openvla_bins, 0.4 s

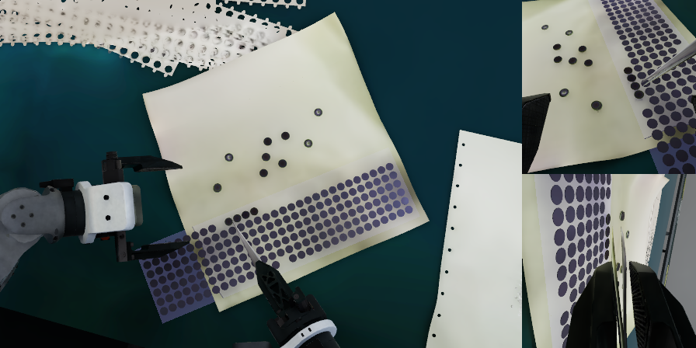R 3 115 808, -50 -70 51, -18 -50 -85, 8. L -96 37 777, 88 -5 48, 10 99 -7, 81. Camera 858, 1 -19 -98

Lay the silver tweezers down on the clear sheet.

128 128 128 128 128 128 21 128 128 128 128 128 128 255
